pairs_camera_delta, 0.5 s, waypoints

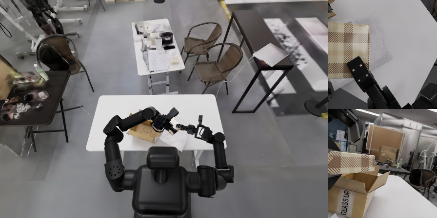R 112 137 1286, -93 -20 32, 21 42 88, 25. L 58 129 1255, 40 24 89, 61 65 -45, 107. Camera 1359, -1 -57 -83

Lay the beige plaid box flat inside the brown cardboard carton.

R: position x=+0 y=+0 z=-1 rotation rx=+0.1 ry=+0.0 rz=+0.0 grip=-5 | L: position x=+19 y=+11 z=+50 rotation rx=-1.8 ry=+1.7 rz=-0.5
